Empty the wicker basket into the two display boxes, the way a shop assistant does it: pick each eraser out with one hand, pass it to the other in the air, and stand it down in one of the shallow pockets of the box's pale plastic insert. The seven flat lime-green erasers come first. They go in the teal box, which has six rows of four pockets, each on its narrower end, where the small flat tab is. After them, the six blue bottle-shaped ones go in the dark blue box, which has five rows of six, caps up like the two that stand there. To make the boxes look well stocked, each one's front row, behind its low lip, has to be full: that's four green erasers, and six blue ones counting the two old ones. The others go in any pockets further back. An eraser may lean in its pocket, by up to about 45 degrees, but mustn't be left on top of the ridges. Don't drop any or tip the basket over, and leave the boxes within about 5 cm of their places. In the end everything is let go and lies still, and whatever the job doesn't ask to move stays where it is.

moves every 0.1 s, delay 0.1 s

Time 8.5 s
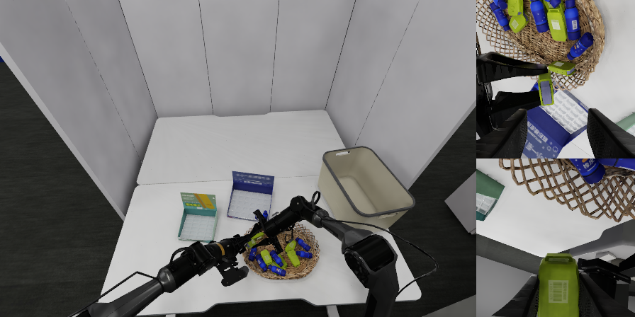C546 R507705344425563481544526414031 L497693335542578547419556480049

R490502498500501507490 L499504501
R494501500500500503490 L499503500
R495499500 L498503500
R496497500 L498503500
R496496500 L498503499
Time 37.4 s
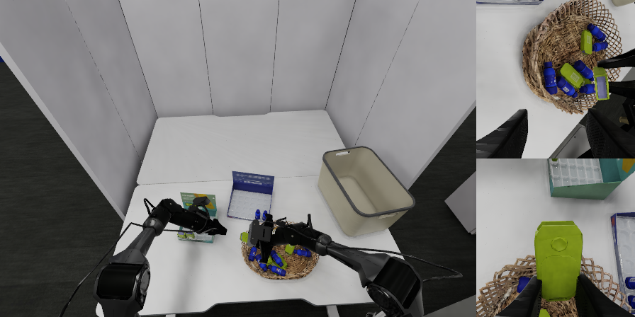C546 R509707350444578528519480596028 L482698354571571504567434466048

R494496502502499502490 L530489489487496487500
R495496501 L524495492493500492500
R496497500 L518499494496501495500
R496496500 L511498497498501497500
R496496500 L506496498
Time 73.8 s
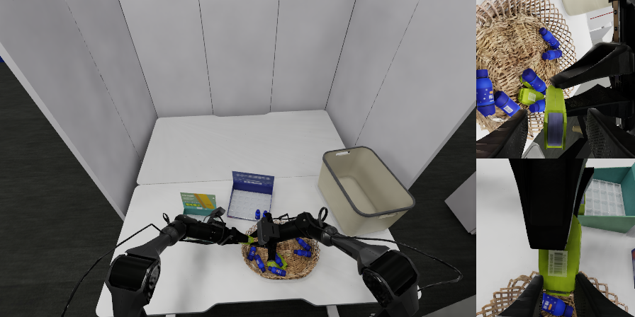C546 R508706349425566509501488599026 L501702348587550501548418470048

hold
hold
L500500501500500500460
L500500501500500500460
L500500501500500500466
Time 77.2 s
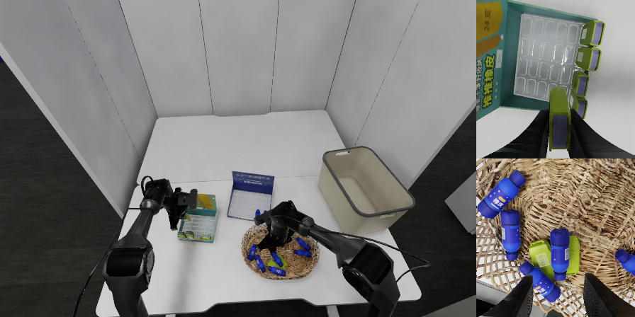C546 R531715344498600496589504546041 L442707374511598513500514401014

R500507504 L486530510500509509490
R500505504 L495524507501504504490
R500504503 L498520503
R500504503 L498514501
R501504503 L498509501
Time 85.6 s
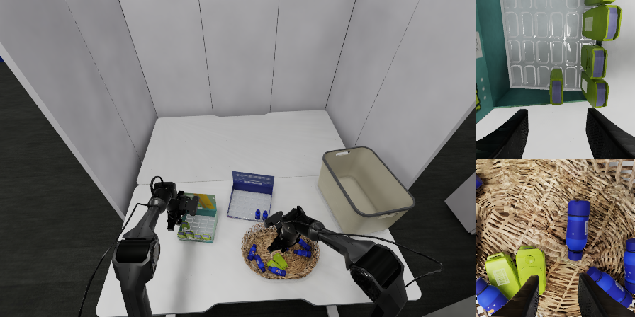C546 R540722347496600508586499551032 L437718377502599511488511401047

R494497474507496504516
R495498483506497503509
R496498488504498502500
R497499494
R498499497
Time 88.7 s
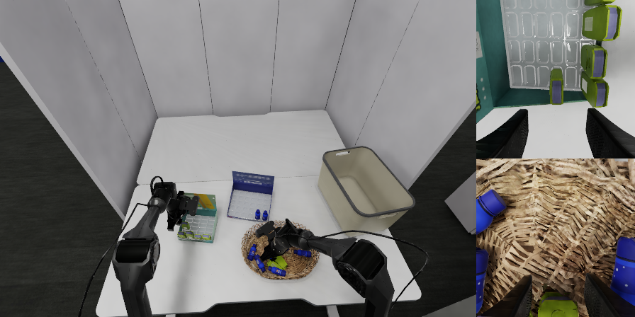C546 R531737350487598517582501557043 L437718377502599511488511401047

R510503490
R511501490
R512500490
R512501489
R513501489
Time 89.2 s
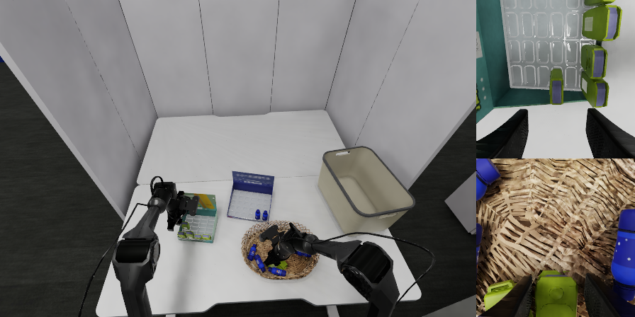C546 R535738345487598516582501557043 L437718377502599511488511401047

R513501489
R511501491
R509501493
R506501497
R504501499
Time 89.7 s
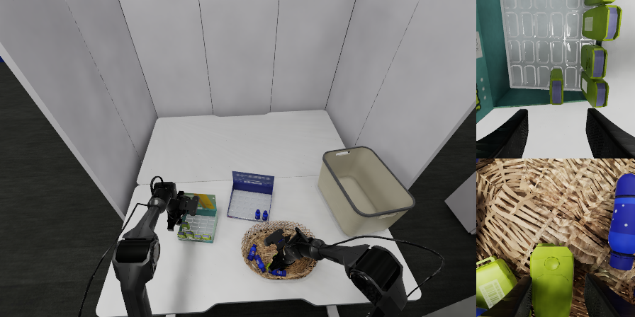C546 R538738341487598516583502556042 L437718377502599511488511401047

R503501499
R503501499
R503501499
R503501500
R503501500
R502501500
R502501500
R502501500
R502501500
R502501500
R502501500
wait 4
R501501499499500500460
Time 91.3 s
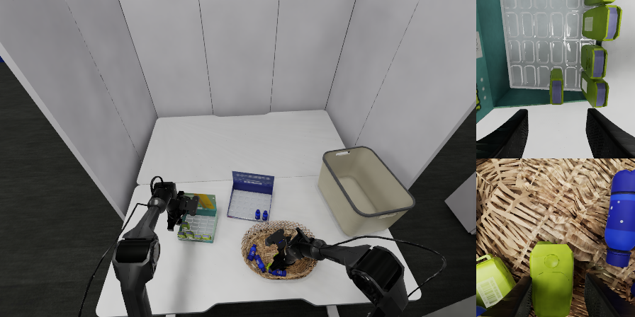C546 R539738341487598516583502556042 L437718377502599511488511401047

R501501499499500500460
R500500499499500500469
R500501499499500500469
R500500499499500500469
R500491499 L506498496500496497500
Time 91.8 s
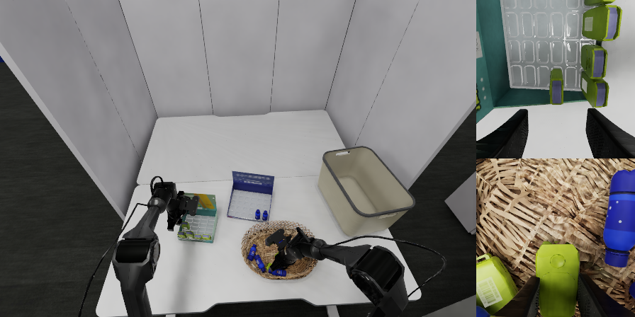C546 R539738342487598516583502556031 L437718377502599511488511401047

R500481499 L512496493499491493500
R500462501 L524492486497484485500
R497447505 L533489480495477479500
R486440508503492507490 L541487474492472474500
R477440509505484512490 L545484472489469472500
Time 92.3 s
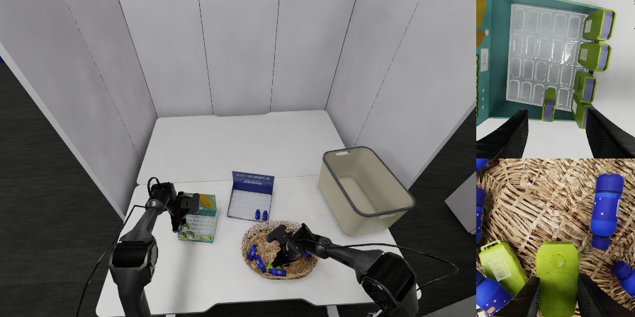C546 R540727341488598515582502557031 L444715374515598510505510401047

R466452509509475516490 L548483471486467471500
R458463509512469519490 L548482471483467470500
R454471510517467519490 L548482471480468470500
R452472513521466519490 L548482472478470470500
R451470515526468517490 L547482472476471471500
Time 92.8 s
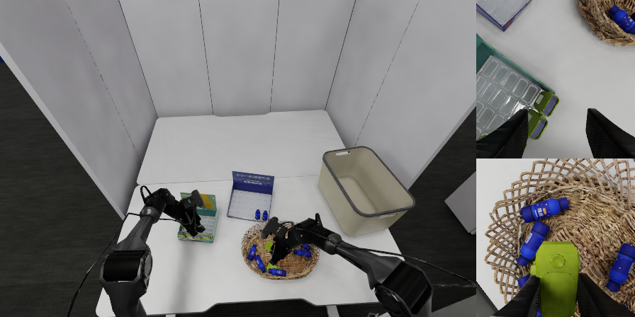C546 R527713343462591515555509583031 L463707364548588506546481413047

R452470514529469516490 L547481472474472471500
R456474513528474513490 L547481472472474472500
R461479510526478510490 L547480472470476472500
R472491506518485506490 L545482474471480476500
R481501504512491503490 L542484477473484478500
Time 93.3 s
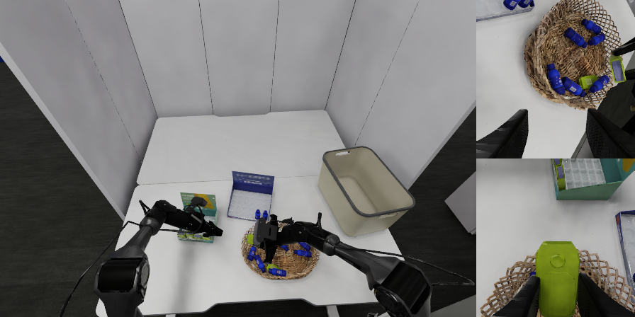C546 R511704348438575524520485597031 L479700355575566503558437448047

R489506503506496501490 L536492483480490484500
R493507502503499501490 L532499488485494489500
R495504501 L524503492491498494500
R496501500 L517507496494499497500
R496499500 L509508498496499499500
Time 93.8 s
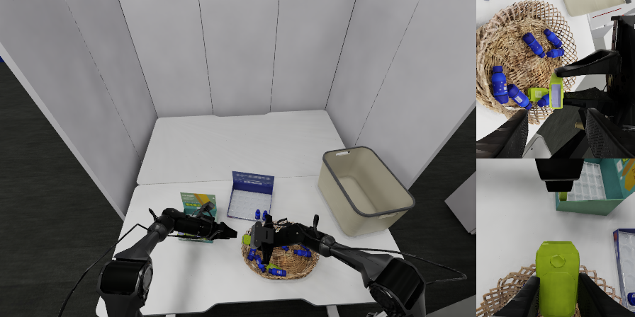C546 R508706349436572526515479597031 L492697350586552500549418470047

R497499500 L504508500497498500500
R497499500 L502507500
R497499501 L502507500
R496498501 L502506499
R496498501 L502506499
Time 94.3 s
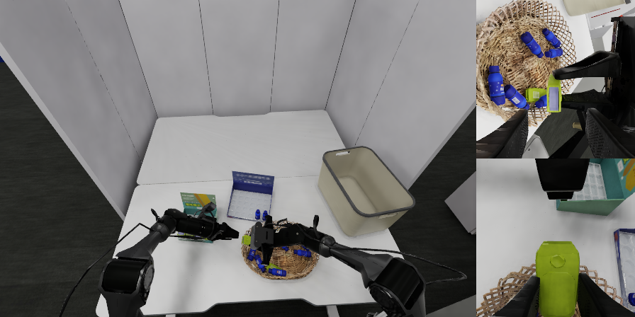C546 R508706349436572526514478597031 L493697349586551499549418471047

R496498501 L502506499
R496498501 L502506500
R496498501 L502506500
R497498501 L502505499
R498498501 L502504499
R499498501 L502504499
R499498501 L501504500
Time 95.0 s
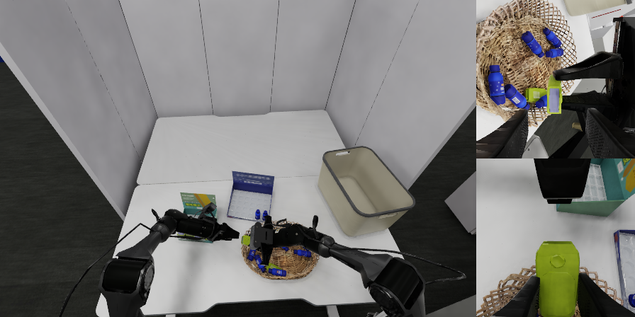C546 R507706349436572526515478596031 L493698349586551500549418472047

R499498501 L501504500
R499499501 L501504500
R499498501 L501504500
R499498501 L501504500
L501503500
R499499501 L501502499
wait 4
L508505500501501500500
L517510499501502500500
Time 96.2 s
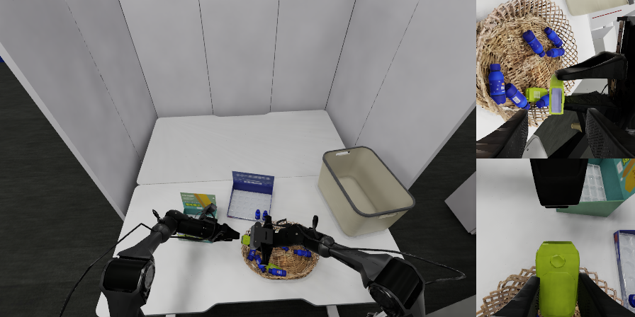C546 R507706349435572526515478596031 L494699349586551499549417473047

L523513499
L524514500502502500500
L519511501
L514508501
L509505501
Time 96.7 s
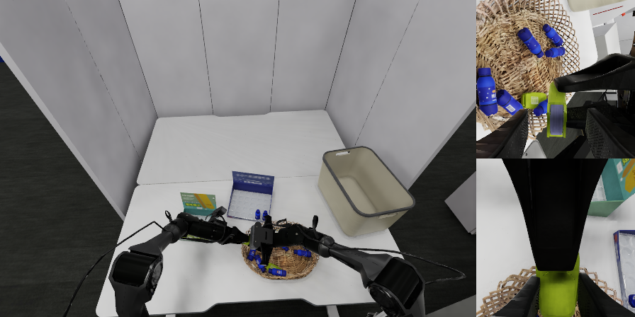C546 R507706349435572526515478596031 L502704349586552498549417472047

L506503501
L503502501
hold
hold
hold
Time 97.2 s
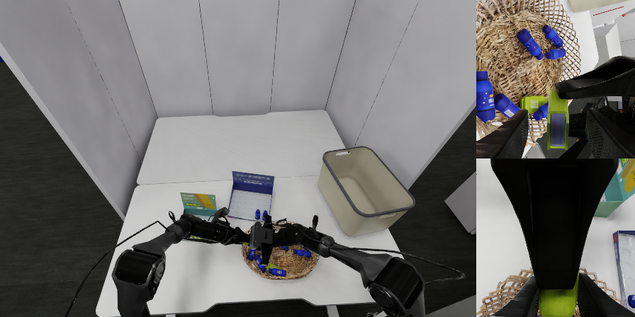C546 R507706349435572526515478596031 L504705349586552498549417472047

L500500500502501500460
L500500500501501500460
L500500500501500500467
L500500500500500500486
L500500500500500500487
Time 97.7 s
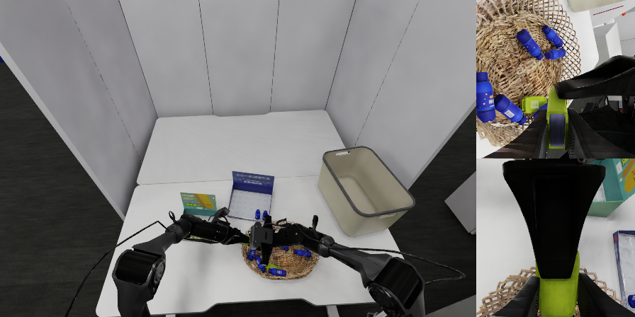C546 R507706349435572526515478596031 L504705349586551498549418471014

L500500500500500500487
hold
R500499500500500500517
R500499500500500500517
R500499500500500500515
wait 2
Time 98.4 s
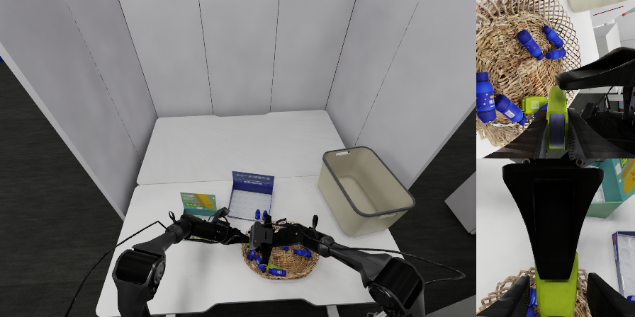C546 R507706349435571526515478596046 L504705349586552498549418471014

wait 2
R507493496 L490494500
R513486493 L480488501
R521486487492502497500 L465486506509506505490
R528492481483504494500 L453486511517511510490
R529507480473509487500 L449491517527518517490
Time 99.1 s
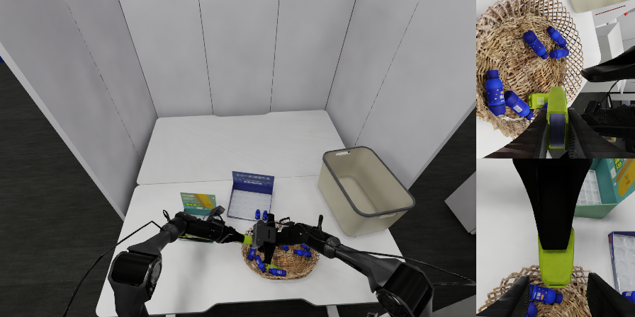C546 R510702347436572525516480597046 L498703350584554499551420467014

R526516482469512481500 L449496521532523522490
R523522483470516475500 L450500523533526525490
R523527483472518470500 L450501523532528527490
R522527483479520465500 L449503524530529528490
R522526483484521462500 L449504524528530530490
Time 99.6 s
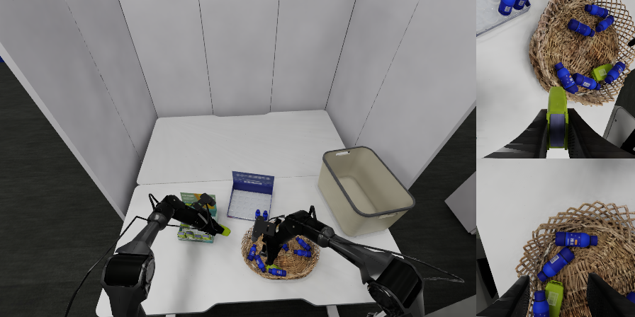C546 R519707341463593504533509594046 L479703359564577502551459424014

R521525487490519464500 L448506525524530532490
R520524489494516467500 L447507526521530533490
R517525493496510476500 L445506527518531534490
R513526495496506483500 L446506527515532535490
R510521497497503490500 L451510525511530533490
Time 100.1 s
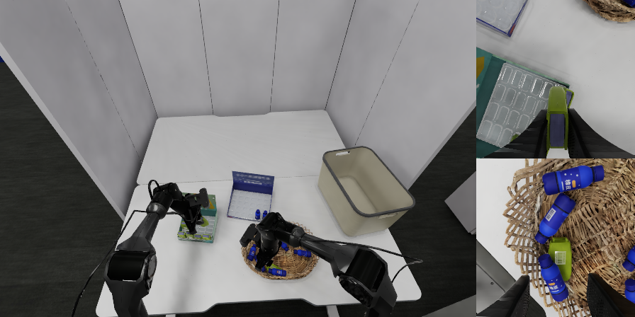C546 R524716336503600496555501584046 L459706369529595510520504402014

R508516498497501494500 L457515523508526530490
R506509498498500496500 L471521516505517520490
R505506498499500497500 L483524513503509511490
R505504499 L492519510503504505490
R505503499 L496515506502501502490
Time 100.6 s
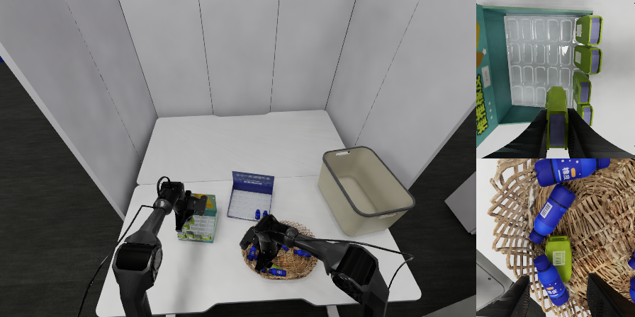C546 R525721336509599494556500583046 L447714374503599511489512401014

R505503499 L497508504
R505503498 L497503503
R505503498 L497501503
R504503498 L497500503
R504503498 L497500503
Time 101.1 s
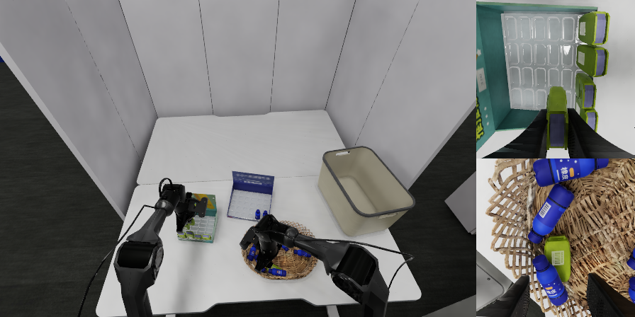C546 R525721336509599494556500583046 L447717375503599512488512401014

R504503498 L497500502
R504503498 L497500502
R504503498 L497500502
R504503498 L497499503
R503502498 L497499503
R502501498 L498499502
R502501499 L498499502
R501501499 L498499502
R501501499 L498499502
L498499502
L498499502
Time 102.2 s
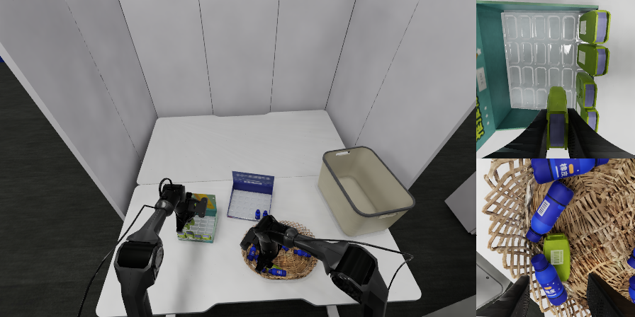C546 R526721336510599494556499583046 L446717375502599512488512401014

L499499502
L499499502
L499499502
L499499502
L499499502
L499499501
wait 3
R497510503502499504496 L500507506
R494520506504498508500 L501515512502499500490
